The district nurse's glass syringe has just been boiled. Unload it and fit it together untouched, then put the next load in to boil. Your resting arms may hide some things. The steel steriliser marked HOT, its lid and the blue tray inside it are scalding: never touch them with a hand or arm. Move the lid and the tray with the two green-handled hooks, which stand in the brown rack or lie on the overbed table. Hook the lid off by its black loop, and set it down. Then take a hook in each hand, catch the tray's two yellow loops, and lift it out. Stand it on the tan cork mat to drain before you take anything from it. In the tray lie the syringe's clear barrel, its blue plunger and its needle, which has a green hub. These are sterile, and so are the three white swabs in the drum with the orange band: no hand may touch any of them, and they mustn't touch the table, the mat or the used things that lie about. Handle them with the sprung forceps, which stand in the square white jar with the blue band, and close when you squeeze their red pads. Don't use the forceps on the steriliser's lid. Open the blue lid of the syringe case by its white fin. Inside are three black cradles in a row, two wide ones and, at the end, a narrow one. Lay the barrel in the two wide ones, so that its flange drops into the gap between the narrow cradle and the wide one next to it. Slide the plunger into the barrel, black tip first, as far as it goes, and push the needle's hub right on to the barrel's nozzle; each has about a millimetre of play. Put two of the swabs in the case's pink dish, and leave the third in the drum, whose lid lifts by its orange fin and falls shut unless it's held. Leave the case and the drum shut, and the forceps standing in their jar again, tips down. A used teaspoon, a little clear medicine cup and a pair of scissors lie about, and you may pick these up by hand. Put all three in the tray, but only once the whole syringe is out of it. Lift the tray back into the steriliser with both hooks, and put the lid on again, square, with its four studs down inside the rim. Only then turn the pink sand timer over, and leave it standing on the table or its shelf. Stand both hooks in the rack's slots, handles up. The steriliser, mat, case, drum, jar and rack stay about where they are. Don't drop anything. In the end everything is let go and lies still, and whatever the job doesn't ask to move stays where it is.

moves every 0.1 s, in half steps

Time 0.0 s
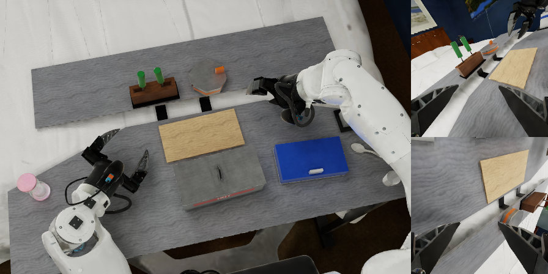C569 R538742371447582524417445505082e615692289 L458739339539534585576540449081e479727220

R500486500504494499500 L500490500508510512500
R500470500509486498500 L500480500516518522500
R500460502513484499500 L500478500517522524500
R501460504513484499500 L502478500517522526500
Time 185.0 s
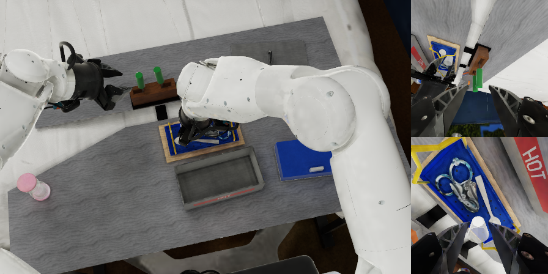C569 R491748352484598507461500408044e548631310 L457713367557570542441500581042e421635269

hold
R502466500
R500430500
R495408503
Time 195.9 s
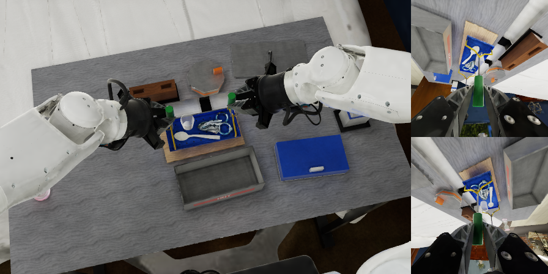C569 R515711353429569514481500402018e609623298 L484711346558570542441500581018e419624258

R496436499 L502438500
R496438497 L502438498
R501452484 L507454485
R506464473502498502490 L512466474
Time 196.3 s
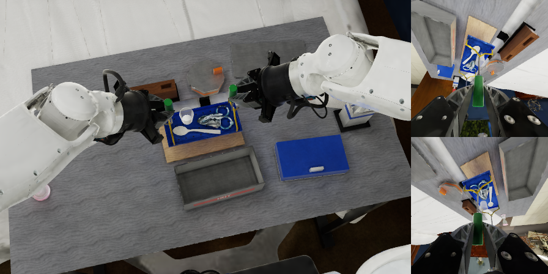C569 R516701351429569514481500402018e613620294 L485701344558569542441500581018e418621253

R513484458 L515484456
R515494448500498500490 L519494449500498498490
R518500444e546518465 L520500441
R517498446500496500490e547524463 L520500441
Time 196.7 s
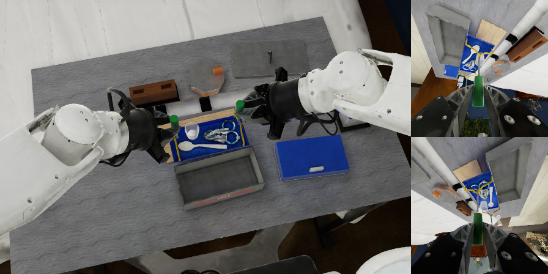C569 R519700341429569513483501402018e620621287 L488700334558569543441500580018e415621246

R515496446 L520500443
R516496444 L520500443500498500490
R509496467 L511498466e485514474
R508496473 L510498469e486514477
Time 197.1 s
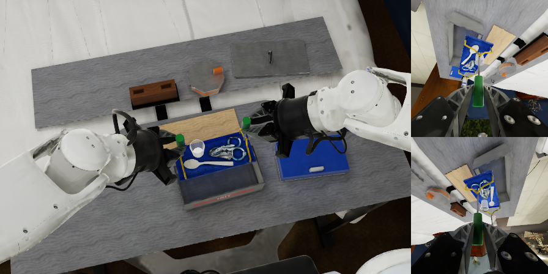C569 R522700332429569512483500401018e627625281 L491700324558569543440501580018e412623239

R511500468502498500490 L512498470
R509500465 L514500464
R504496480 L508500479
R503496484 L506500483
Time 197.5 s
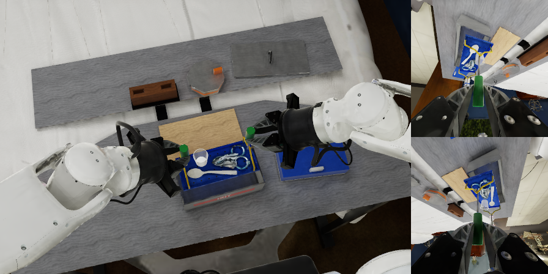C569 R524701327428569512484501401018e630628277 L493701319558569543440501580018e410625235

R504498482 L506498483500498500490
R504500482 L506500483
R503498486 L505498485
R503498486 L505498487
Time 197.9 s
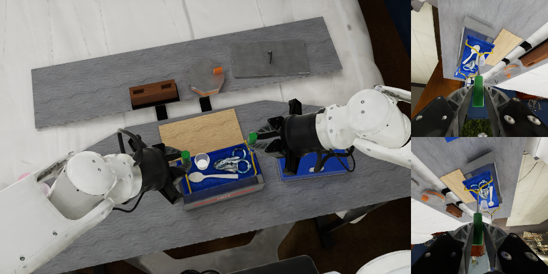C569 R525701324428569512484501401018e632630274 L494701316558569544439501579018e409626233

R503498486 L505498487
R503500486500498502490 L505500487
R502498488 L504500489
R502498492 L503500495
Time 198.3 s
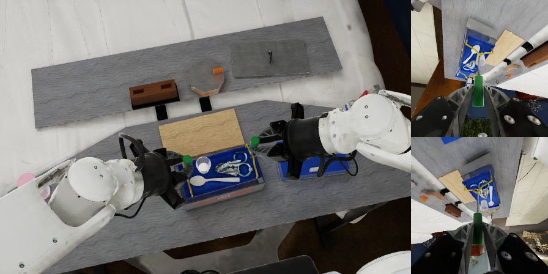C569 R525701323428568512485501401018e634632272 L495701314558569544439501579018e409626232

R499498496
R499500496
R499500496
hold
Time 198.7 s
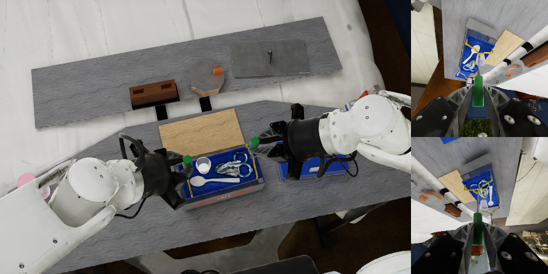C569 R525701322428568511485501401018e634633272 L495701314558569544439501579018e409626231

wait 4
R498500500500502500490 L498498500500492500490
R496500499500504500490 L498498500500486500490
R498512502500504502490 L500512498500490500490
R500524502 L500526498
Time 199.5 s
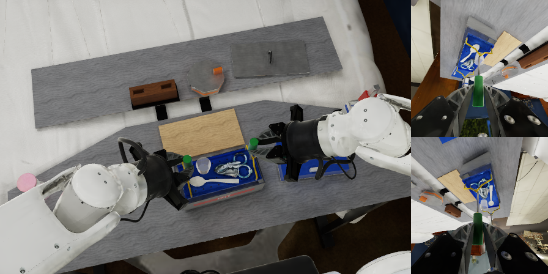C569 R525702322428568513483501401018e634633272 L494702314554569548434500575018e408627231

R502536500 L498538498
R502540500 L500542498
R502544500 L500542498
R502542500 L498542498
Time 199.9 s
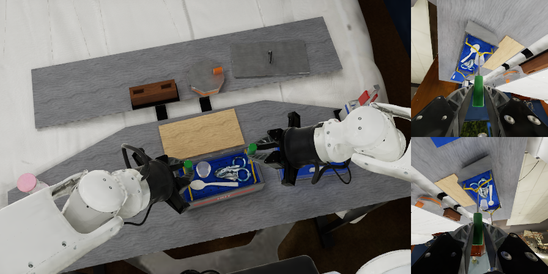C569 R525709322427567513483500401018e633634275 L495709314554569548434500575018e409628236

R500540500 L498542498
R500540502 L498542500
R502538500 L500536500
R502532500 L500532498
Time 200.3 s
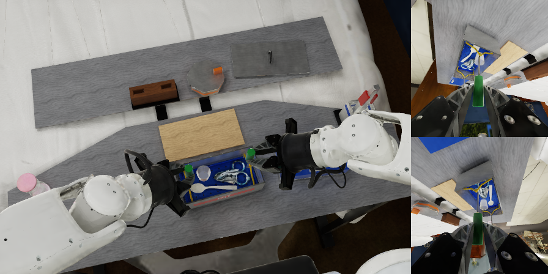C569 R525716322427567513483500401018e632634279 L495716314554569548434500575018e409629240

R502528502 L500530500
R502528502 L500530500
R494526499 L506524501
R486522497 L514520503
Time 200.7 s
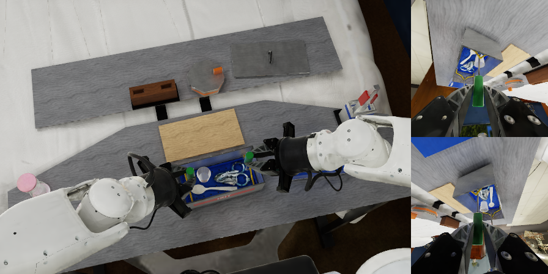C569 R525721322427567513483500401018e630634282 L495721314554569548434500575018e410630244

R479500494 L522500504
R475484493 L525484505
R483454494 L516454503
R494432499 L504434499
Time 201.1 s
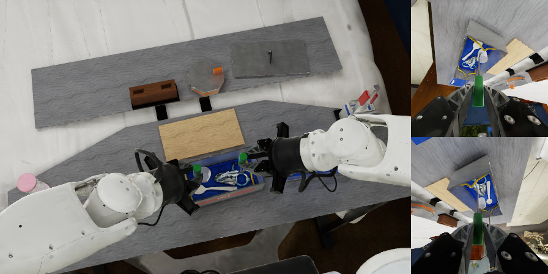C569 R521716320428568512483499401018e628632283 L499716315554570547434501575018e411628246

R499420522e522502464 L492422517e490492451
R502422539502504502490e515502475 L483422533e492494460
R503450564502506502490 L470450555
R505482573502506500490 L462480566
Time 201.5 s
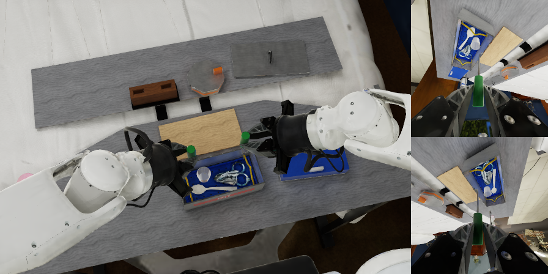C569 R521704329427567514481499402018e630631280 L495704322555569548434501575018e410626240

R509504575500506498490 L458500565502502500490
R506506548 L471504543
R506504550500504500490 L471504543
R505502562 L467502552
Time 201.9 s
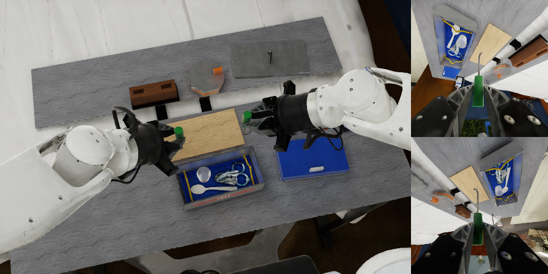C569 R523705340427567515478499402018e626629285 L489704332555568547435500576018e412625244

R507504573500506498490 L458502565
R504506550e483504523 L473504543
R504504548e485506523 L473504543
R507504563500504500490 L467502552498502500490
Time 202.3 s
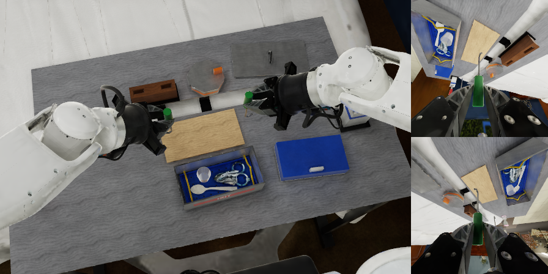C569 R524705352428568517476499403018e622628290 L483704342556569547435500576018e414625250

R509504575500506500490 L456502564
R502504547 L470504545
R504506550500504500490 L471504543500502502490
R503504562500504500490 L467504552
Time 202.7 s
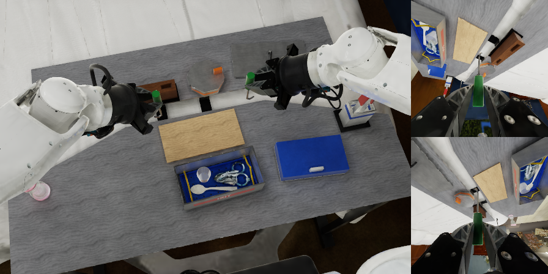C569 R526705364429567519473499404018e617628295 L476704353556569546436501577018e417625256

R505504575500506498490 L458502565
R502504549 L471504543
R502504549500502500490 L471504543
R503502562500504500490 L465504552500502500490
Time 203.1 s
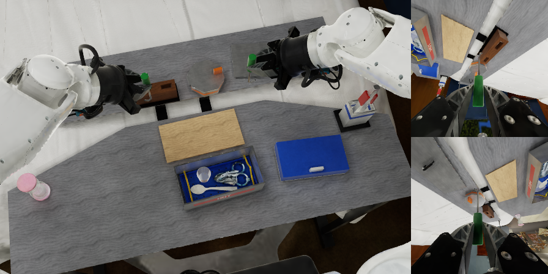C569 R527706375430568521470499405018e611630301 L470704363556569546437500577018e420627263

R505504575502506500490 L458504563
R500504549e479520522 L471506543
R506514548500504500490 L483520525
R511518557 L489532516
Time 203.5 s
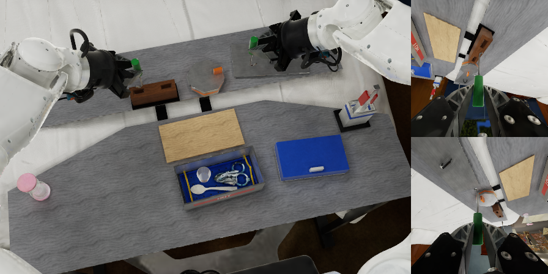C569 R529707387430567524468499405018e606633306 L465705371556569546437500577018e423631269

R514520562500506498490 L489538514
R504514538 L493524507
R505518524 L496510501
R510524520500502502490
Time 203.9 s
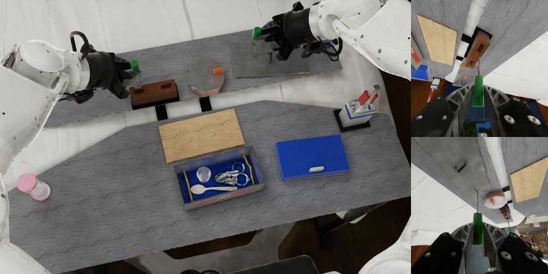C569 R531710395431568526465500406018e601637309 L464709373556569546436500577018e424633272

R512526521
R507522516
R503516513
R502512511500502500490
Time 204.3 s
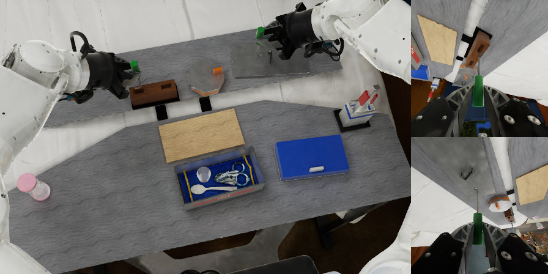C569 R534714398431568526464499407018e599641311 L464709373556569546437500577018e424633272

R502510511
R502508511
R502510509
R502508509
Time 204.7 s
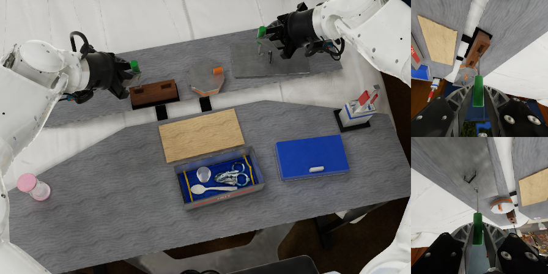C569 R535716399431568526464499407018e598642312 L464709373556569546437500577018e424633272

R501506506
R497502504
R496500501
R496500501
R496500501
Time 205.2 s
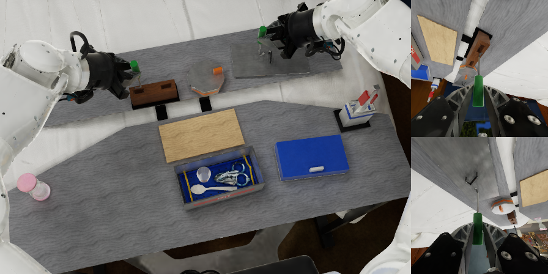C569 R535716400431568526464499407018e598643312 L464709373556569546437500577018e424633272

hold
hold
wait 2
R510512502 L502510500500502500490
R522524503 L502518500
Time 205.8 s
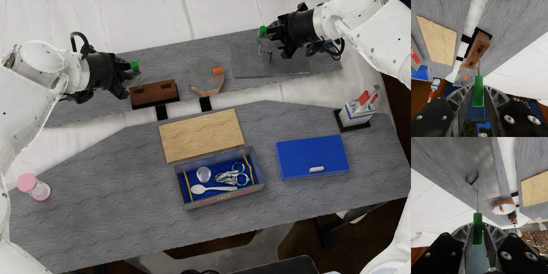C569 R536717400431567527464500407018e598644312 L464710373557569546437500578018e424634272

R531524500 L502528498
R537516499 L502534500
R532500503 L502540500
R524488501 L502540500
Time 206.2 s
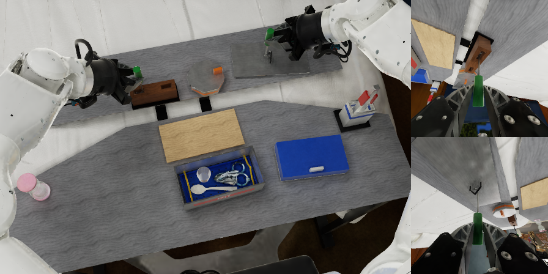C569 R541719401431567526464499407018e599645312 L464717373557569545437500578018e424637274

R514478501 L502540498
R508474500 L502538500
R505464497 L502524500500502500514
R504452499 L502508500
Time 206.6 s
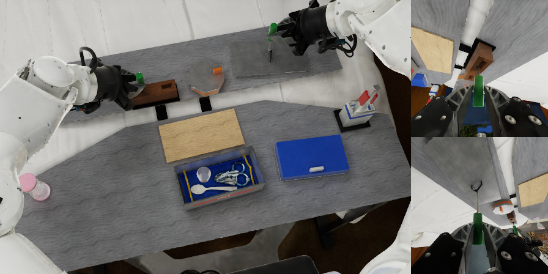C569 R542713400431568526464499407018e600642311 L465723373557569545438500578024e425640276

R504438501 L500500502500500500521
R504432501 L500500500500500500511e509490504
R500436490 L481476484500500500506e495472485
R496444481 L459450469
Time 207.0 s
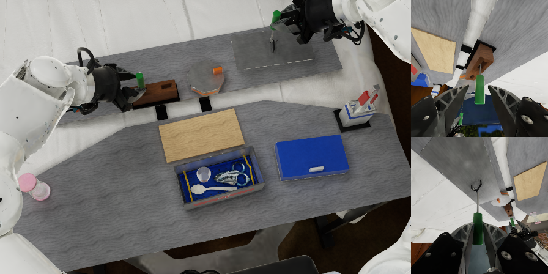C569 R541701399431568526464499407018e602636308 L462720370557569544438500579040e424637274

R486464458500498500490 L453446462500496500500
R479480443500496500490 L463458453500494498500
R485492454e536490475 L478476467
R488494459500498500490e534496476 L484496460498486498507
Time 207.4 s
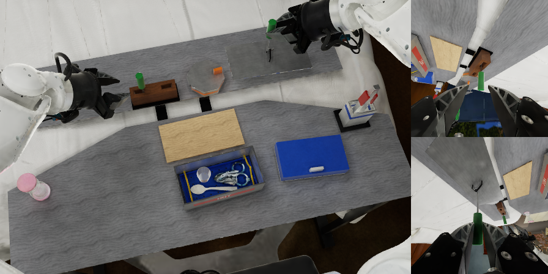C569 R537698390431568525466499406018e608632303 L455714363555569547435500576041e418632264

R482494451502498502490 L486512442495478497507
R477496444 L486514432495476495500
R482496447500496502490 L491514435497476495507
R483498445 L491516433495476493507
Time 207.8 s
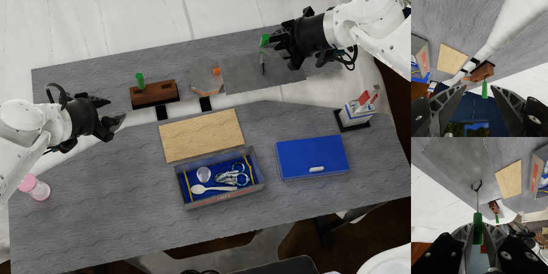C569 R533697380430567523468499405018e614630299 L452717350548569554423504564050e411631250

R482498447500496500490 L492518429495474493500
R489498465 L496510458497484495500
R488498467 L501510457497486493506
R485500456500498500490 L491516445499478494506
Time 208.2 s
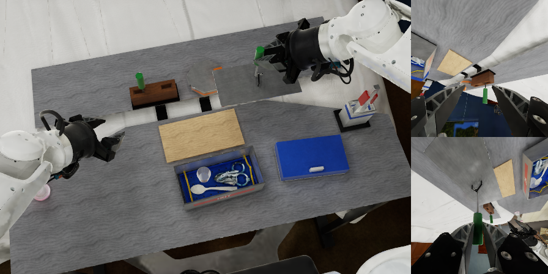C569 R529697371429567522470499405018e617630295 L450720339542569559415507552056e407634237

R479498443 L490524429497474493500
R490498467 L499510457499486494500
R488498467500496500490 L500508459499486494507
R485500456 L491514445499478494507
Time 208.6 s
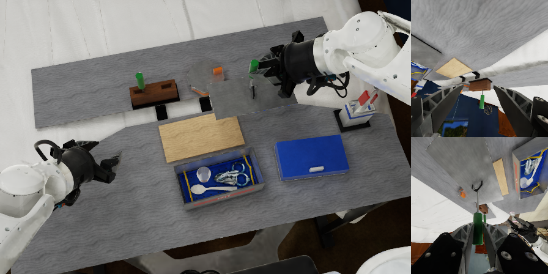C569 R526697363429567520472499404018e620630292 L448724329536569563409510540062e404641223

R479500443500496500490e522512482 L496520432500474490500e509476447
R489498465 L496508460501484494500
R486496469 L490516451497484495506
R483500456500498500490 L487518442500478492506
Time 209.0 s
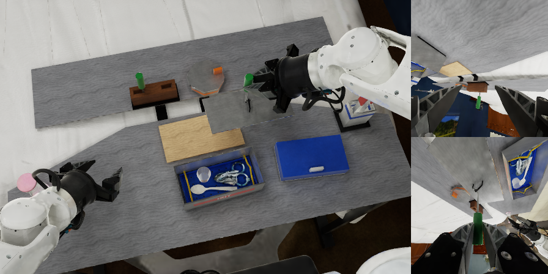C569 R523698355429568519473499404018e623631290 L447726319530566569405515528068e406635217

R475496442500494500490 L487528424496474491500
R487496467 L492518451497484495500
R484496460500496502490 L496510479487470473500
R477498444 L496500499480448447500
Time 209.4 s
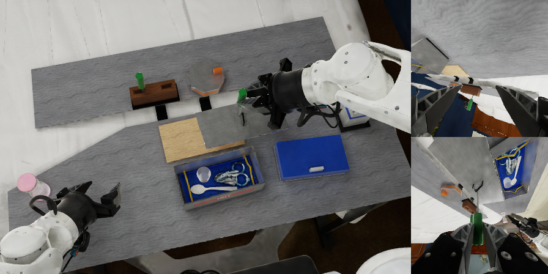C569 R520698348428568517476499403018e625631288 L445729311526566570404525512069e408629215

R476498446500496500490 L500500500483456454500
R478496447 L500498500483456456500
R476496440502496500490 L498500498479446443500
R477496444500494502490 L500500498485456454500
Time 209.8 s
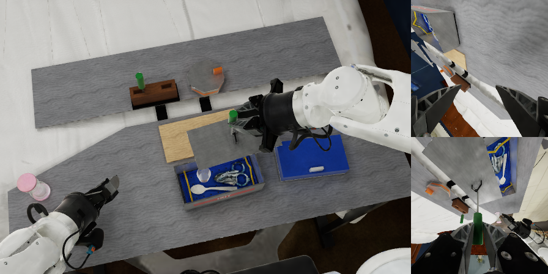C569 R514698334428568515479499402018e626632286 L445729311526566570426561470069e407632213

R476496446500494502490e509512496 L498502500483456456500
R475496442e509514496 L498500500479446445500
R479498445 L498500500483456454500
R483504454500496500490 L500500498486460458500
